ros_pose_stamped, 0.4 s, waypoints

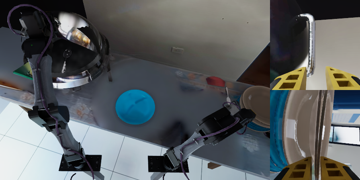R 239 -689 136, 45 -86 -22, 11 -19 98, 7. L 504 340 509, 97 19 -17, 18 -4 98, 22. Camera -166 -40 941, 56 -1 -83, 1 -100 2
right_pose: {position: {x: 0.2393, y: -0.6890, z: 0.1361}, orientation: {x: 0.758, y: 0.189, z: 0.147, w: 0.606}}
right_gripper: {position: 0.0073}
left_pose: {position: {x: 0.5044, y: 0.3397, z: 0.5094}, orientation: {x: 0.508, y: 0.573, z: 0.511, w: 0.391}}
left_gripper: {position: 0.0221}

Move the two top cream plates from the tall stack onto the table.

right_pose: {position: {x: 0.2752, y: -0.6673, z: 0.1671}, orientation: {x: 0.748, y: 0.231, z: 0.177, w: 0.596}}
right_gripper: {position: 0.0000}
left_pose: {position: {x: 0.4762, y: 0.3316, z: 0.4980}, orientation: {x: 0.603, y: 0.511, z: 0.523, w: 0.317}}
left_gripper: {position: 0.0340}
